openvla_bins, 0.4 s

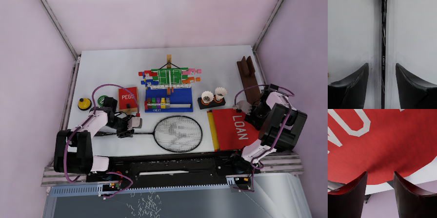R 482 82 1021, -1 48 88, 46 -78 43, 40. L -162 115 1011, 65 33 68, 1 89 -45, 40. Camera 978, -2 -47 -88

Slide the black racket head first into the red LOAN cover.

126 130 129 126 125 129 118 127 133 133 126 127 129 118
